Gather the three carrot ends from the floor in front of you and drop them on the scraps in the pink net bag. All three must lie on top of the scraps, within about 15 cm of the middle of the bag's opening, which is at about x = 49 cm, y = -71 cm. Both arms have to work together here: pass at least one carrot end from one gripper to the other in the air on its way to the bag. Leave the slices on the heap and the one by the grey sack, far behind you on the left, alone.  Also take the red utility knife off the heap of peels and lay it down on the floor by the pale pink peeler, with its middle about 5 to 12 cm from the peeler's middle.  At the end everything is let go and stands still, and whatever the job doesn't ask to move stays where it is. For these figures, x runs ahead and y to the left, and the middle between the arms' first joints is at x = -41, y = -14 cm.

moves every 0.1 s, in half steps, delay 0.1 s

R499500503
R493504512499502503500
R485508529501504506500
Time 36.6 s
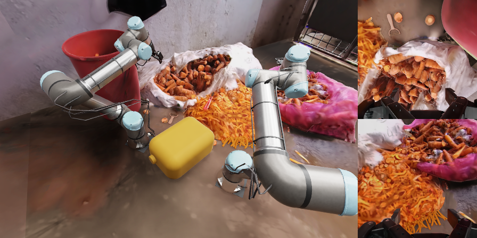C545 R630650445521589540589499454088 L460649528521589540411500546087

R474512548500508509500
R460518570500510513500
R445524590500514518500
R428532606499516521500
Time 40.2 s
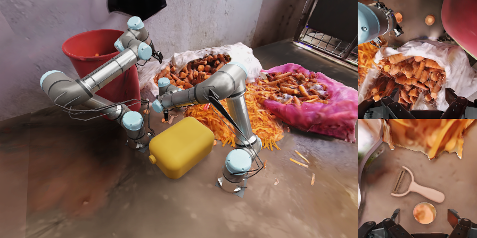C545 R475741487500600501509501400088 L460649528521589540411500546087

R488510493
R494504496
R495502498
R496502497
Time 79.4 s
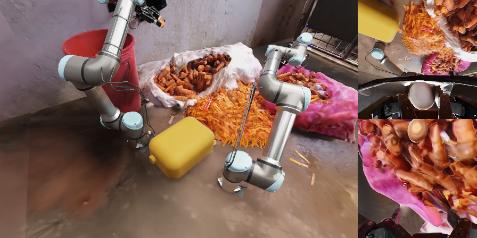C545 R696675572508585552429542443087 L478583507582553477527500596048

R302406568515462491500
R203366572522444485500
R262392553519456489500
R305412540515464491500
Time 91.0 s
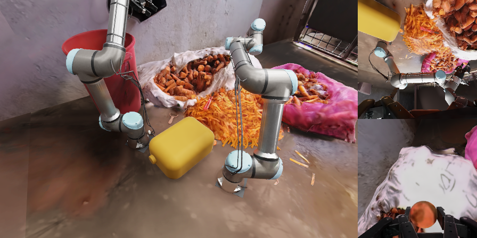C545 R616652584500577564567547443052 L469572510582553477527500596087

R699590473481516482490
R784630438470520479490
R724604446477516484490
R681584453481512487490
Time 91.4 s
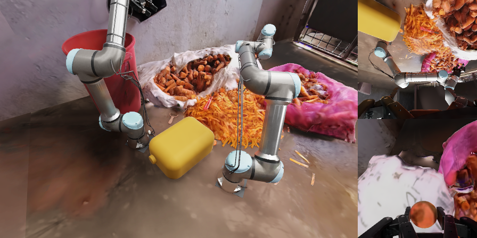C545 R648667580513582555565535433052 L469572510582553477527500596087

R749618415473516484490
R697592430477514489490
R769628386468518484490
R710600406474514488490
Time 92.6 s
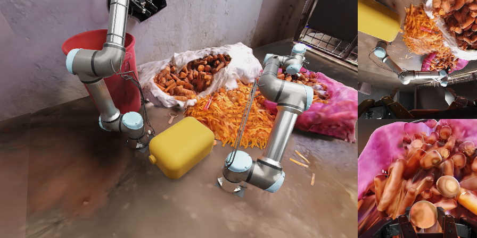C545 R714698551530591528557506418052 L469572510582553477527500596087

R510508493
R507508497
R504506498
R502504499
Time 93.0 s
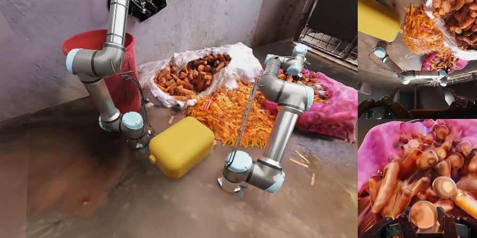C545 R716699550531591527557505418052 L469572510582553477527500596087

hold
hold
hold
hold
R498498501500500500520
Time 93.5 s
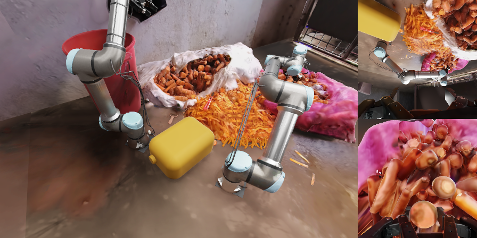C545 R716699550531591527557505418052 L469572510582553477527500596087

R500498500500500500520
R500498500500500500520
R500498500500500500520
R491482491500500500515
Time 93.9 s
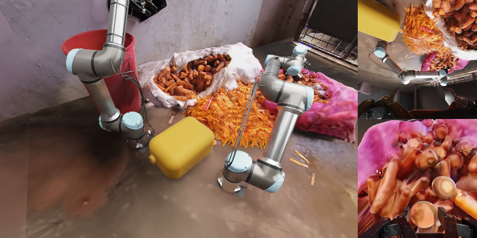C545 R716699550531591527557505418064 L469572510582553477527500596087

R484468481
R465436463500500500472
R448408449500500500472
R432388439496492502472
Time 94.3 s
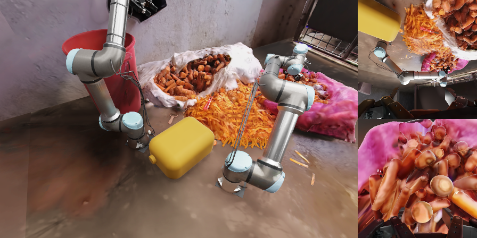C545 R715696548531591527557505418072 L469572510582553477527500596087

R420374433495486503490
R415370431491478504487
R411372433490472507500
R423390443490474507500
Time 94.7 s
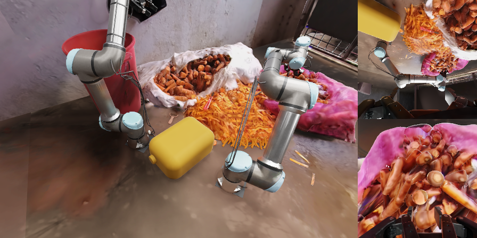C545 R708684541529592526559504420044 L469572510582553477527500596087

R434408453492476506500
R454436468495484503500
R471458480496490502500
R484474490498494501500
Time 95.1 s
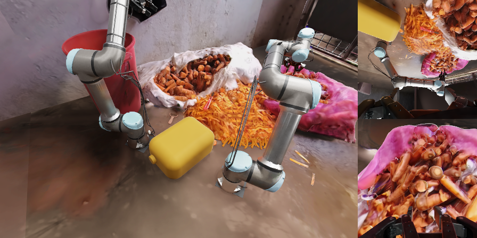C545 R698671534524594525568502426044 L469572510582553477527500596087

R491486495
R495492498
R496494500
R498494501
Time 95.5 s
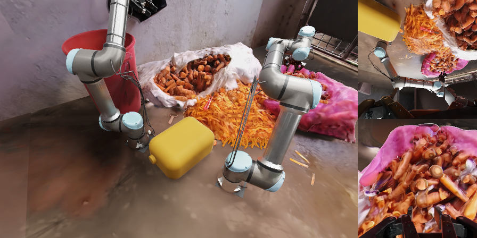C545 R697669533523594525569502428044 L469572510582553477527500596087

hold
hold
hold
hold
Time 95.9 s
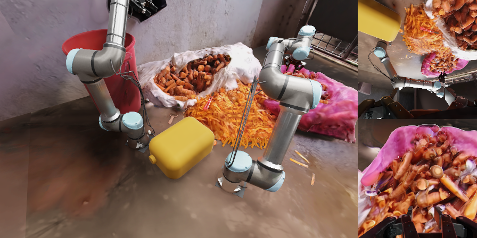C545 R697668534523594525569502428044 L469572510582553477527500596087

hold
R483508506
R438520522499496503500
R366538545497492504500
R282560562496486506500
R306552553498488505500
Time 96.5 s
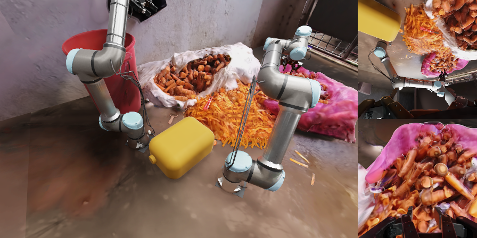C545 R690670536522594525570503429044 L469572510582553477527500596087

R243570554496484506500
R302554535495488504500
R234574527494484505500
R293558515495488504500
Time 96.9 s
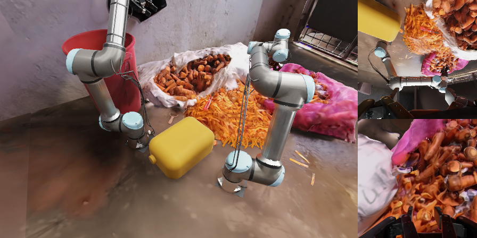C545 R662677543518595525574503433044 L469572510582553477527500596087

R222580499494484505500
R285564492495488503500
R220586467493482503500
R287566469495486503500
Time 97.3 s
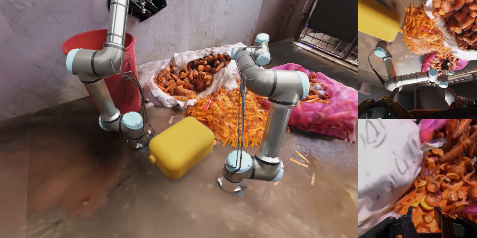C545 R633685544514596524578503438044 L469572510582553477527500596087

R232588437493482503500
R298568446495486503500
R256586413492482502500
R319566428494486501500
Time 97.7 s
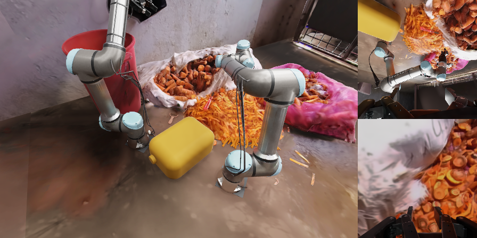C545 R604694539512597522582503443044 L469572510582553477527500596087

R288582396494484501500
R282590372493482499500
R328574391496486500500
R337576382495486498500
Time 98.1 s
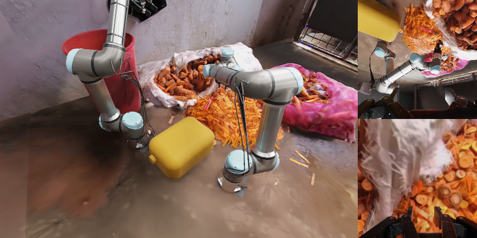C545 R581702530510597520585502448044 L469572510582553477527500596087

R364568389495488498500
R394556406495490498500
R429540432497492499500
R458524458
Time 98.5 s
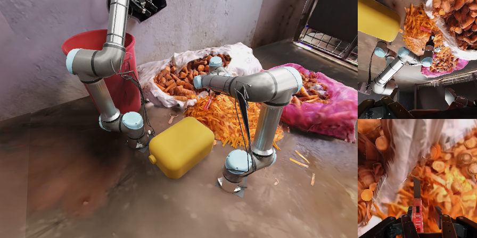C545 R560712515509598518589500454044 L469572510582553477527500596087

R478514477
R490508489
R497504493
R498504496
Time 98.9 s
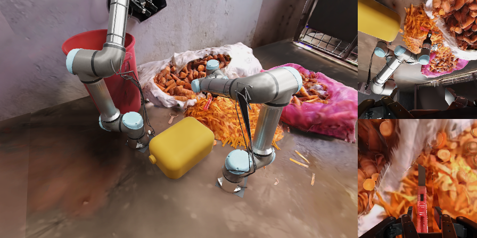C545 R557714511509598518589500455044 L469572510582553477527500596087

hold
hold
hold
hold
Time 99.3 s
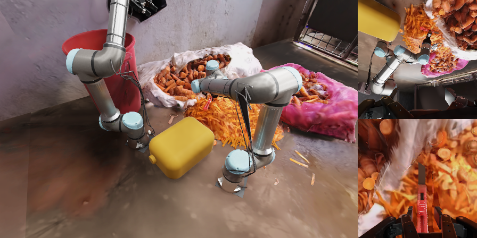C545 R556714510509598518589500455044 L469572510582553477527500596087

hold
R501500502500500500508
R500502500500500500508
R500504500500500500508
R500506500500500500508
R500508500
